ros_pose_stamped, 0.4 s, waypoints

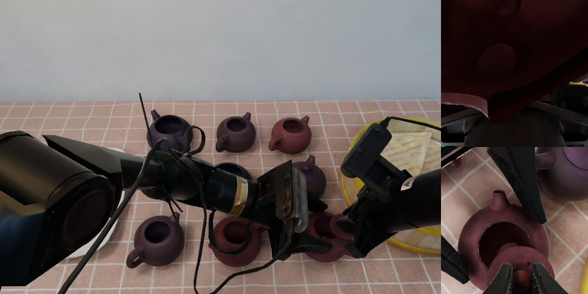R 306 -150 87, 37 30 -88, 74 -66 8, 12. L 316 -116 54, -10 -90 -42, 99 -12 2, 64. Camera 17 33 554, 69 1 -73, 0 -100 -1
right_pose: {position: {x: 0.3061, y: -0.1504, z: 0.0867}, orientation: {x: -0.881, y: -0.405, z: -0.238, w: 0.062}}
right_gripper: {position: 0.0120}
left_pose: {position: {x: 0.3162, y: -0.1163, z: 0.0543}, orientation: {x: 0.633, y: 0.557, z: -0.397, w: 0.362}}
left_gripper: {position: 0.0640}

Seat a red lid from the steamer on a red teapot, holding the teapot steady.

right_pose: {position: {x: 0.3049, y: -0.1305, z: 0.0731}, orientation: {x: -0.881, y: -0.404, z: -0.241, w: 0.062}}
right_gripper: {position: 0.0068}
left_pose: {position: {x: 0.3152, y: -0.1145, z: 0.0465}, orientation: {x: 0.637, y: 0.566, z: -0.388, w: 0.351}}
left_gripper: {position: 0.0637}
